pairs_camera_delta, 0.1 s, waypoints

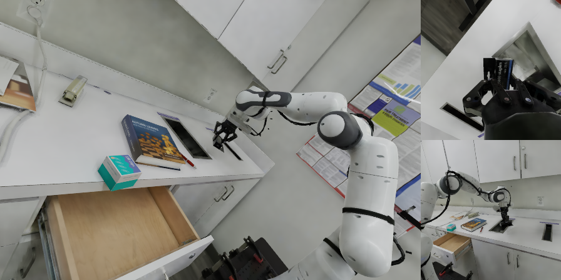R 40 7 1113, -58 76 30, -81 -53 -24, 40. Camera 404, 58 -75 -30

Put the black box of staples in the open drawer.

position x=+2 y=+9 z=-20 rotation rx=-0.5 ry=+0.4 rz=+0.2 grip=-40
